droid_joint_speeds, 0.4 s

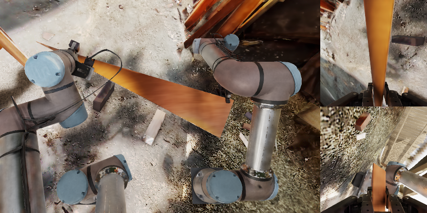R joints -88 -142 -73 -139 92 -110, 406 -389 191, -99 1 -10, -10 -35 93, 25. L joints -68 -59 -126 -43 85 -49, 449 292 476, 65 18 -74, -73 41 -55, 24. Camera 17 -4 1076, 37 -4 -93, 0 -100 5

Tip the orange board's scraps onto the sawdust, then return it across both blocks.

[0.01, 0.00, -0.01, 0.00, 0.06, 0.07, 1.00, 0.12, -0.12, -0.01, 0.08, -0.14, 0.11, 1.00]
